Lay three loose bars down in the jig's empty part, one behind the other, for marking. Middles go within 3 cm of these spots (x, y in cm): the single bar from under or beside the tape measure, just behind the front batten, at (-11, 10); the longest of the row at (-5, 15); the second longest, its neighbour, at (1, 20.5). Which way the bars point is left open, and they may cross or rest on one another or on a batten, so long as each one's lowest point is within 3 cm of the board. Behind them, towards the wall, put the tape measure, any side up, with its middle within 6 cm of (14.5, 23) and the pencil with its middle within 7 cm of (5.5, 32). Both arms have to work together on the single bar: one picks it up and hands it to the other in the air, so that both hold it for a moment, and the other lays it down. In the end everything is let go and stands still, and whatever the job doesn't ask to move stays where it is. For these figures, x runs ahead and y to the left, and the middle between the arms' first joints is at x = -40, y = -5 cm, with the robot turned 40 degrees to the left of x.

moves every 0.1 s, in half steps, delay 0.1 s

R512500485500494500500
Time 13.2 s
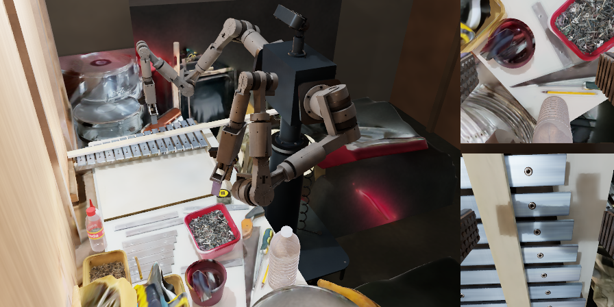C534 R410744675501600501468499595082e450714702 L494690485480598492532514594082e520673462

R522500470499488502500
R545498442498478506500
R565498418496468505500
R574498406496464505500
R577496403496462505500e521508456
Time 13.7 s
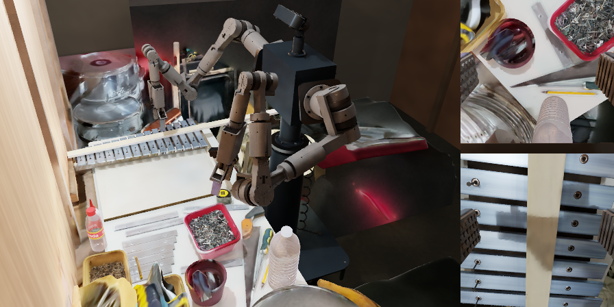C534 R421744662499600500451499587082e453716695 L494690485480598492533514594082e520673462

R578496399496462505500e519504456
R578496401496462505500
R579498402494462504500
R579498402494462504500
R582502400494462504500
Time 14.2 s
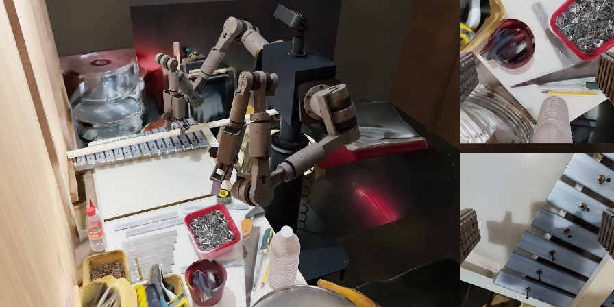C534 R443743636497600497424500565082e460717681 L494690485480598492533514594082e520673462

R583504399493462502500e514490458
R582506400493460502500e505484463
R579508403495460502500
R581508402495462502500
R583508403493462502500
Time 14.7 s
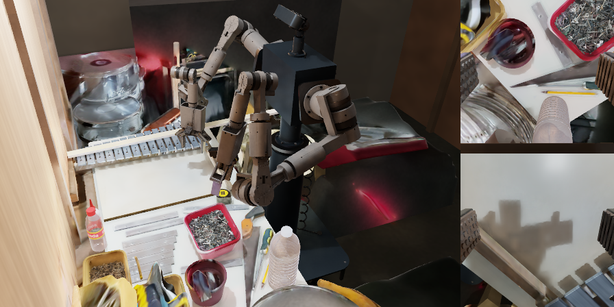C534 R464745610497600491406500535082e465714668 L494690485480598492533514594082e520673462

R585508404494462500500e504470455
R583506403494462500500e496460454
R576508405495462502500
R580510406494464500500
R564524426494474498500e506472466
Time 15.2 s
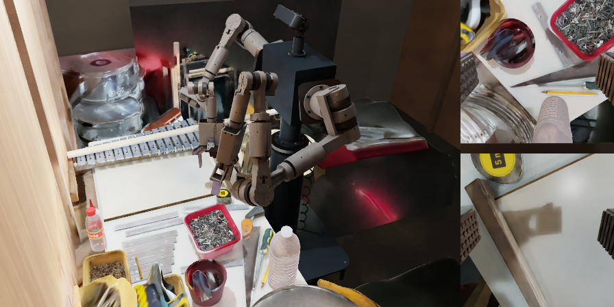C534 R485749584501599485400501501082e469708655 L494690485480598492533514594082e520673462

R546540447496482500500e494476483
R519538473499490502500
R509530488
R507514494e488494504
R507502498e487490501
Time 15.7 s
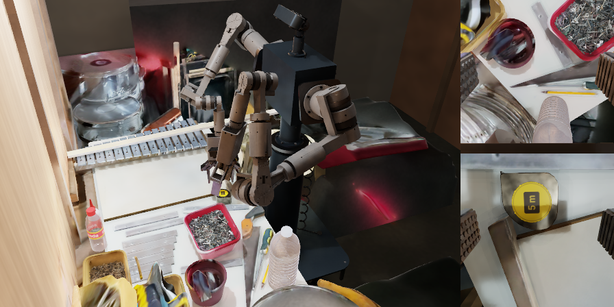C534 R493757575503599484400501491082e470704651 L494690485480598492533514594082e520673462

hold
R504498495
R504498495
R505498498
hold
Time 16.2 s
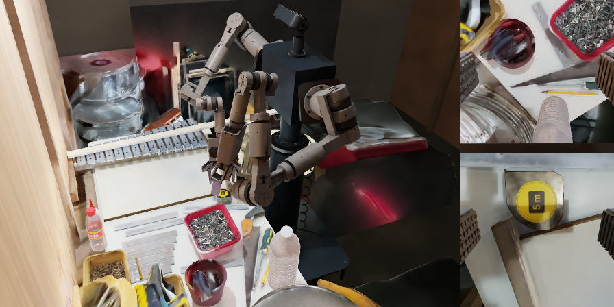C534 R493757575503599484401501490082e469704651 L494690485480598492533514594082e520673462

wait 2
R503516493
R504534484
R504556484
R504572482e494498504
R503554493e482488502
R496528499
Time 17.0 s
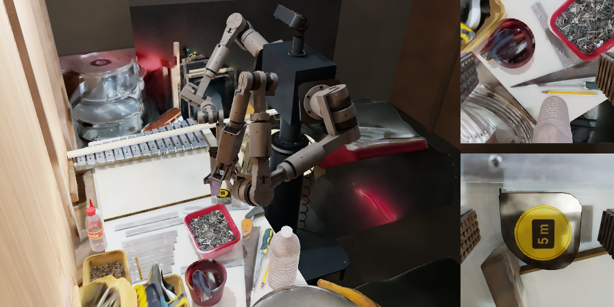C534 R495770570503599483401501490082e470704651 L494690485480598492533514594082e520673462

R498512499499500502462
R502502501500500500462
R500500500500500500472e481478495
R501498498500500500489e474474495
R496480505502498501489
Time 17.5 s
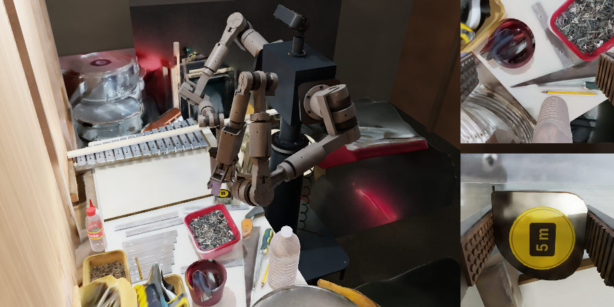C534 R495772570503599483401502490056e467702651 L494690485480598492533514594082e520673462

R497460507500500500489
R500454506
R498454506e469462493
R499474504e474468495
R496494500
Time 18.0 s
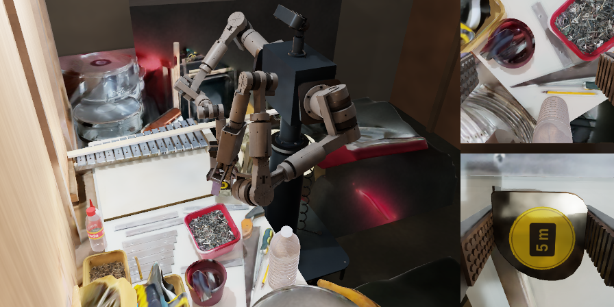C534 R494763572503599484401501490056e463697650 L494690485480598492533514594082e520673462

hold
hold
hold
hold
hold
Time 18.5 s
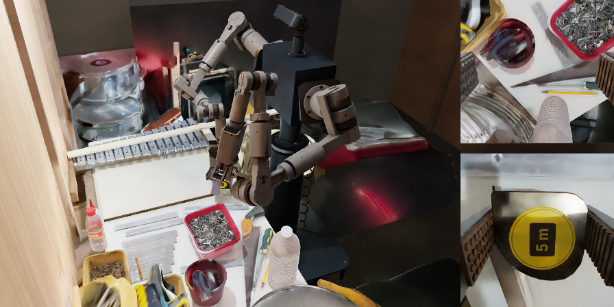C534 R494763572503599484401501490056e462696650 L494690485480598492533514594082e520673462

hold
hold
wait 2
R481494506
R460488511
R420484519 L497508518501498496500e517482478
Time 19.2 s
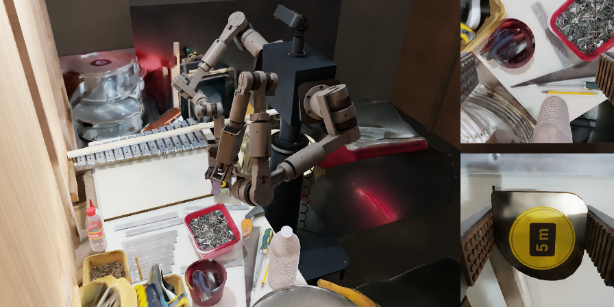C534 R491762572503599484401501490056e460695652 L494690485480598492533514594082e519673462

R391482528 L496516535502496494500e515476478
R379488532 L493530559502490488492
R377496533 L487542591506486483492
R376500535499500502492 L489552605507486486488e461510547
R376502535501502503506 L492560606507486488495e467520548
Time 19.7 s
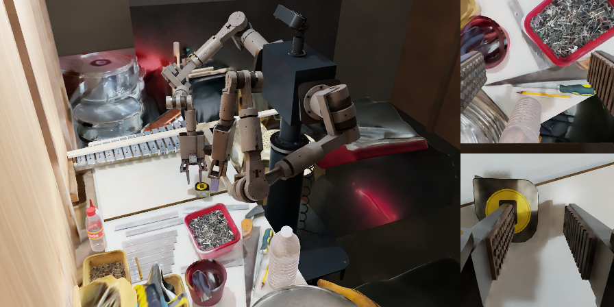C534 R463758580503599483401501489039e447691663 L491698502490599496524506597072e516672465

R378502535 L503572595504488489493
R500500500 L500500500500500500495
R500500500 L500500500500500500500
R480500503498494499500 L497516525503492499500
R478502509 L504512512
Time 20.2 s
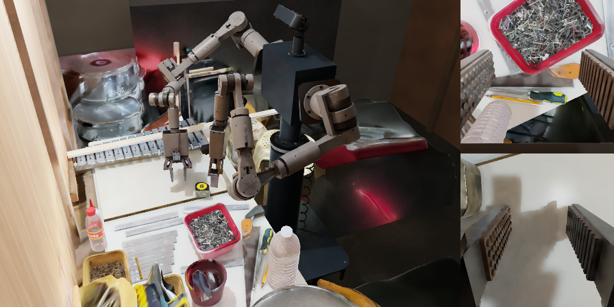C534 R447758583502599483401501489042e442688669 L491706515495600498517503598063e512675471

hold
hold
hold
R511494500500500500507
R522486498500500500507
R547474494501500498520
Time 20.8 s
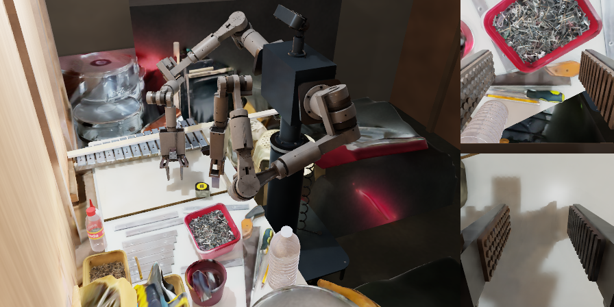C534 R447757584502599483401500490045e441688669 L491707516496600498518502598063e512676472

R567466491501500498517
R573472489498500499523
R572482491498500499514
R565500492500500500513
R556514493500500500507
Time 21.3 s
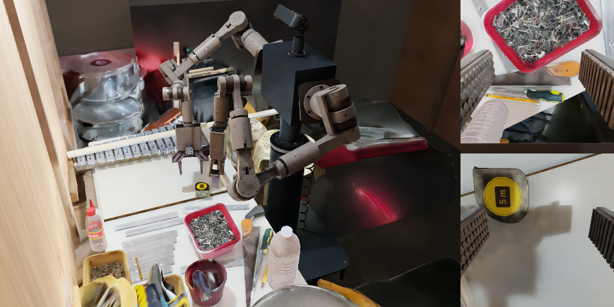C534 R464751582503598483400501491073e444688664 L491707516496600498518502598063e512676472

R540512496500500500506
R527508497
R511504498
hold
hold
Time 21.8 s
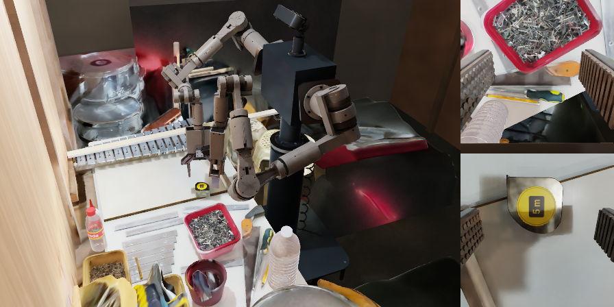C534 R472753581503598483400501491078e448691661 L491707516496600498518502598063e512676472

hold
R503520499
R502540494
R505562493
R505578491
R504558495
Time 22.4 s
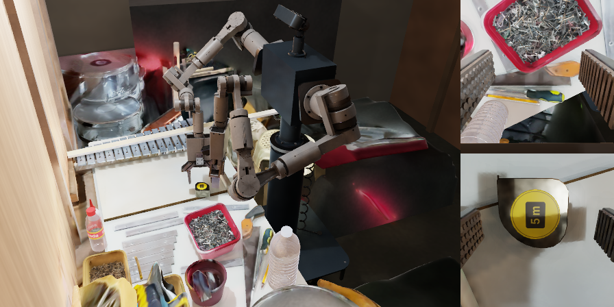C534 R472764579502598483400501491078e450694662 L491707516496600498518502598063e512676472

R503532497
R501514498501500498466
R502502501501500498466
R500500500500500500474
R500500500500500500489
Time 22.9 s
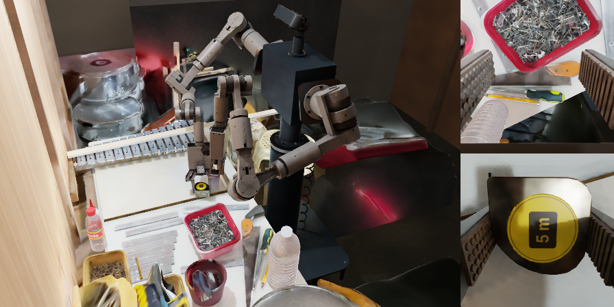C534 R473770579503599483400501491056e452697662 L491707516496600498518502598063e512676472

R500480504500500500489e485480499
R500460506500500500489e479472499
R495454507
R495454507
R497474503
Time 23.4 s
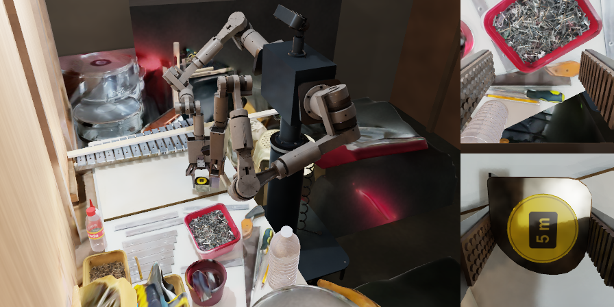C534 R473763580503599484400502491056e449693662 L491707516496600498518502598063e512676472

R498494499
hold
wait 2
R483494504
R465488508
R430484515
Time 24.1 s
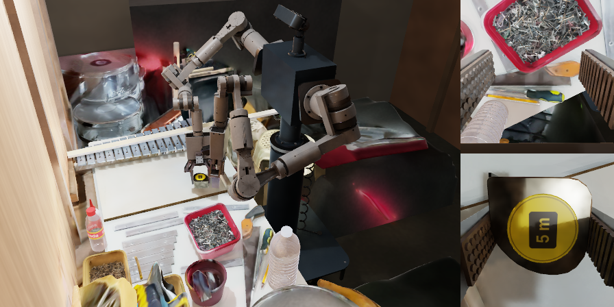C534 R471760581504599483400502491056e447691664 L491707516496600498518502598063e512676472

R402482521
R388494524 L499508515
R386504526 L498518527500498500500
R387506528 L499540553501492496495
R385506528e485496529 L501556577502488494495
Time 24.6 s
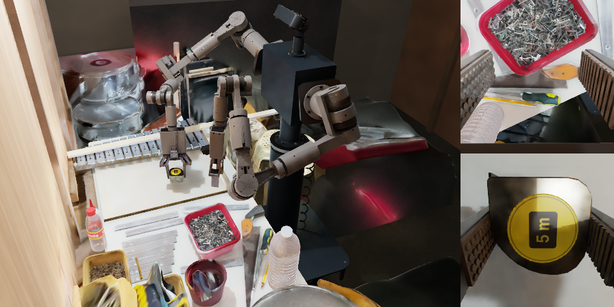C534 R444758587504599484401502490056e439686672 L490709521495600499515502599063e511678475

R386506526e489496519 L510568587502490494493
R390508525 L516574587501490496500
R391510528 L526576584501490496494
R392510526 L532578585501492496500e510568570
R411524520 L536584575501492498494e521574563
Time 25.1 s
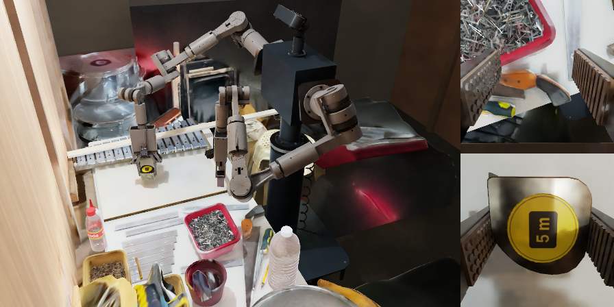C534 R414760594504599484401502490056e435683676 L494728544499600500503500600052e510691490

R430538516 L540588570501492498500
R457540512 L537592554499492497500
R479536505 L536598541499494497500
R493522502 L527592525
R500510500 L519584511
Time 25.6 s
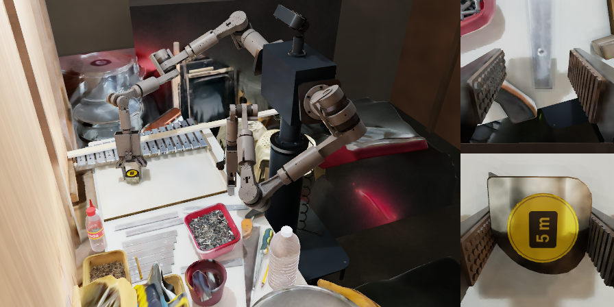C534 R399769598503599484400502491056e436680673 L502752559499600501496499600048e518707500

R500504500500500500520 L510558502
R500502500500500500520 L505536498
R501500498500500500516 L503518499
R500500500500500500505 L503504499
Re504510501
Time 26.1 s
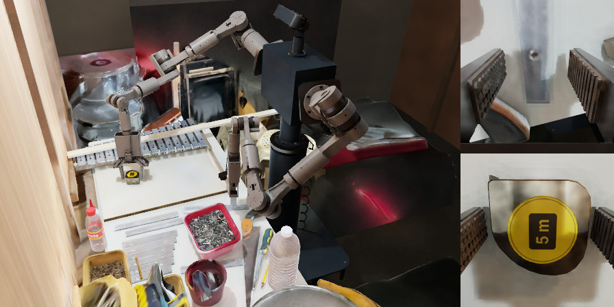C534 R399770598503599484400502491074e436681672 L504763561499600501496499600048e524712499

hold
R503500497
hold
hold
hold
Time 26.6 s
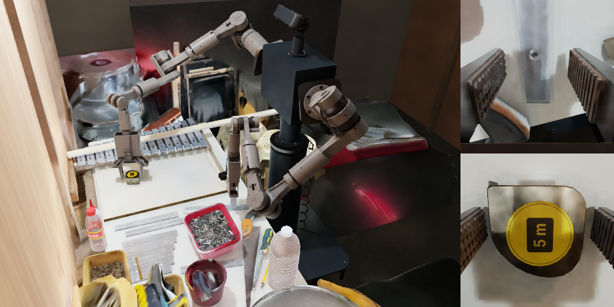C534 R399769597503599483400502491074e436681672 L504763561499600501496499600048e524712499

R501486503 L498510499500498500500
R500474504 L498518499
R498444510 L499532497500496500500
R500416517 L497542497
R523418530501496503500 L500538496500498500500
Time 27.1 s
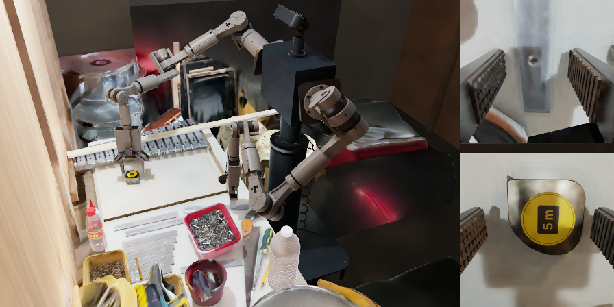C534 R401761599504599484400503491074e434680676 L503769561499600501494499600048e526714498

R549432542503492503500 L501528496
R574454553507488503493 L501518498
R594470563510486502493 L500510500e511510506
R600474563508486501490e502528546 L500502500500498500460e508510507
R602472564507486503500e504530536 L504500501501498498460
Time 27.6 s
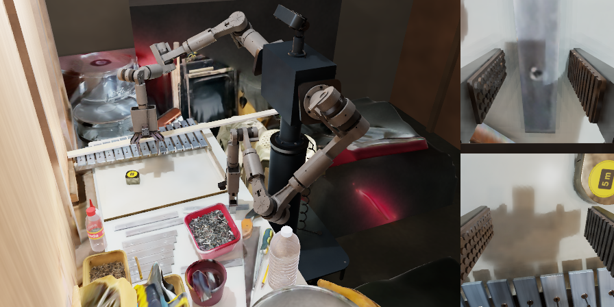C534 R420746612504599489402502482066e430680689 L503774560499600501493499600042e529716497

R603474562507486503494 L503500499501500498465
R602474559507486503495 L500500500500500500473
R597472560509486505492 L500484500500500500473
R596472557507486505500 L500466500500500500473
R571480539504490501500 L500460500
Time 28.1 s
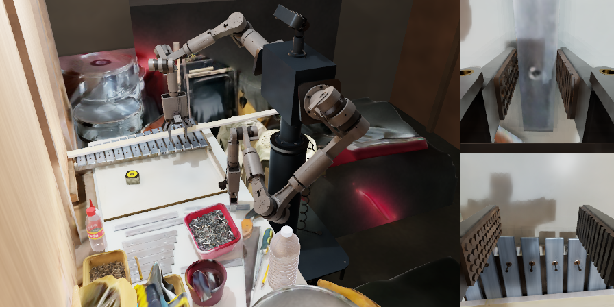C534 R448738629502600498405501470055e431684694 L504772559500600501493499600029e529716497

R545488523504494501500 L499458502
R522494510 L499476504
R504498500 L497494503
hold
hold
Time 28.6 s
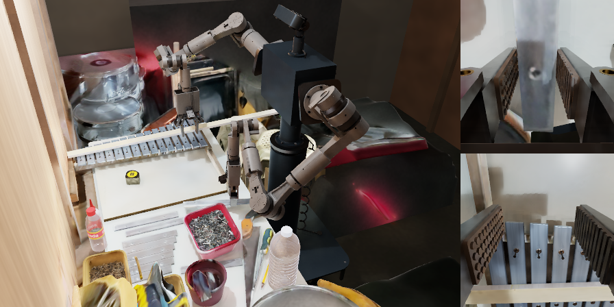C534 R457736634502600501406502465053e432685693 L504766559500600501493499600029e525714499

L493486506500510500490
L486474514500518500490
L470460529500534500490
L459450540500550500490
L451458546499556502490
Re493486508 L449474549499560502490
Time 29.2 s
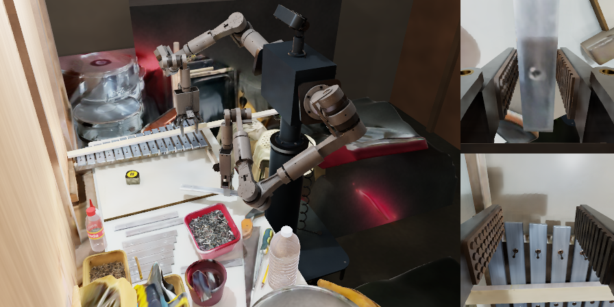C534 R457736634502600501406502465053e432685693 L497757566501600500524499597029e515706504

R506502489e495486496 L449486549499560502490
R510504480 L453492546499558502490
R524510460 L453496546500558500490e460442528
R531514445 L453498546500560500490e461440530
R525524460 L452496542499556502490
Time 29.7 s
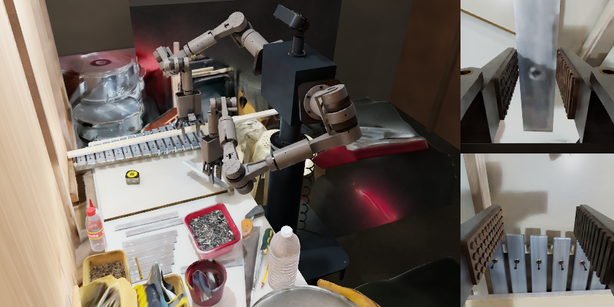C534 R460738628501600502406502466053e433684688 L484754580501600501575499566029e504692513

R515534478 L454498543499552502490
R507530492 L467498530499538502490
R503522499 L480498518500522500490
R500512500 L492498510500510500490e490476505
Le492482499
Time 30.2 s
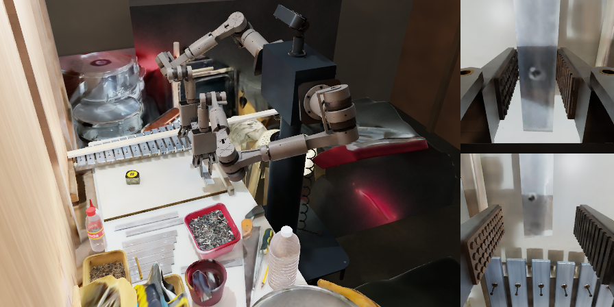C534 R462744624501600501406501466053e435688684 L476754588501600501594499535029e499684520

hold
hold
hold
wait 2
R503514499
R504528500
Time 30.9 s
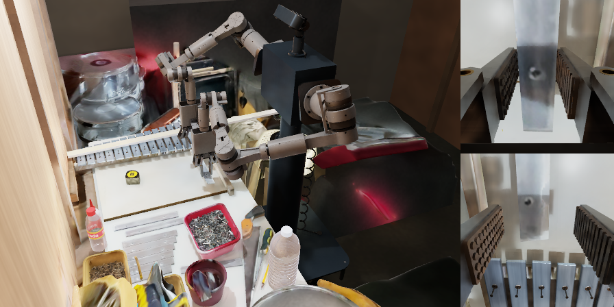C534 R462745623501600501406501466053e436688684 L476754589501600500594499534029e498682520

R506540500
R506550500
R506536502
R504520501
R500508500500498500460
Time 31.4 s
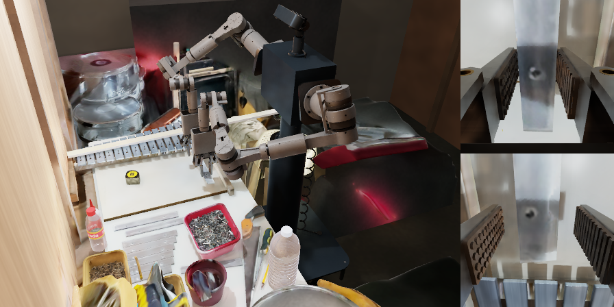C534 R464755624501600502406501466053e437693686 L476754589501600500594499534029e498682520

R500500500500498500460
R500500500500500500460
R500500500500500500470
R500500500500500500470
R500500500500500500470e495490502
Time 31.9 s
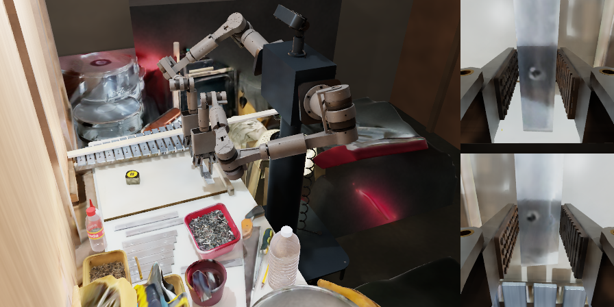C534 R464755623501600501406502465031e438693686 L476754589501600500594499535029e498682520

Re495490502
hold
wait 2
L500500500500500500518
L500500500500500500518
R501514503 L499492497500498500516
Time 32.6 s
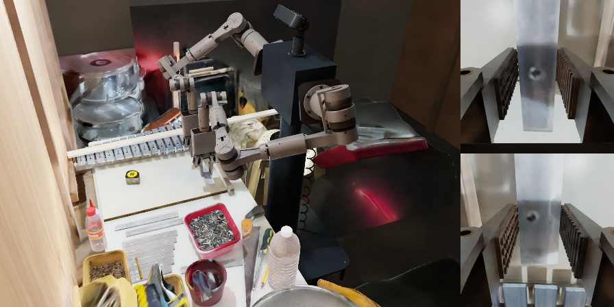C534 R464755623501600501406502465031e437693687 L476754588501600500594499535034e498682520

R500528506 L496482494500496500507e490474492
R500550511 L481478476500474500500e491470478
R501568513 L467478458499452502500
R503556514 L460492442500438500500
R503540510 L454504434500430500500
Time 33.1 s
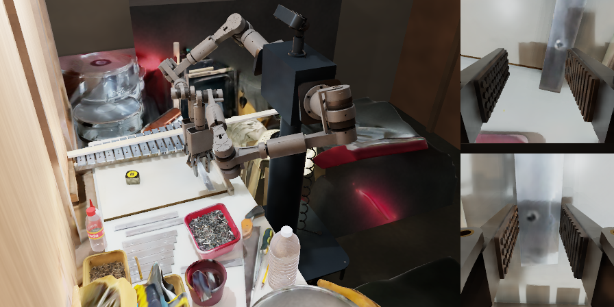C534 R464767625501600501406502465031e439697691 L471750582500600500581500558043e497678516

R501524503 L451514431500426500500
R500510500 L453518431501426498500
R500504500500502500520 L453520431501428498500
R500500500500502500520 L453520431500428500500
R500490500500500500518 L455522432500428500500
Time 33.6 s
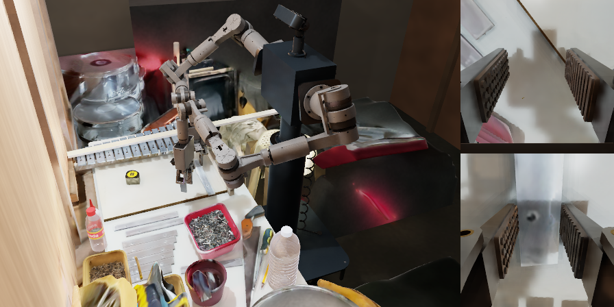C534 R464771626501600501406502465037e440699692 L458753563500600500523500597043e500681506

R500480500500500500507 L457522437500430500500
R497448503 L466532449500446500500
R495416507 L474542460500460500500
R481410529 L488534476501474498500
R469412555 L495524490501488498500
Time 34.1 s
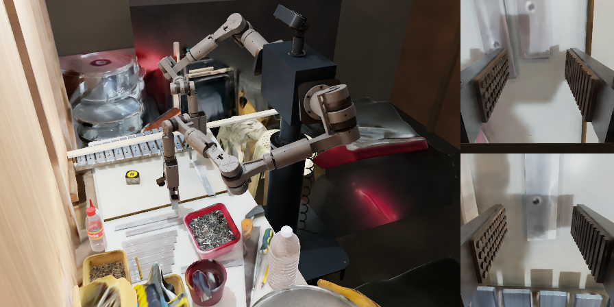C534 R464758628502600501406502465049e437693692 L448761549499600500471500596043e502684502

R459420570 L498514495
R454426577 L501504498
R462446563
R474464541e481454546
R489482519e488470526
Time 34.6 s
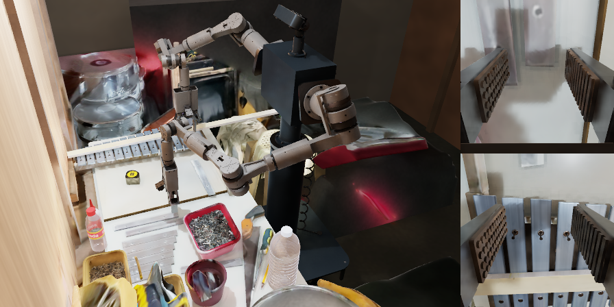C534 R454739645502600501406502465049e429681706 L447764548500600501467499594043e502685502

R494496504
hold
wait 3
L499504502500500500494
L499510502500500500494
L501518503500500500476
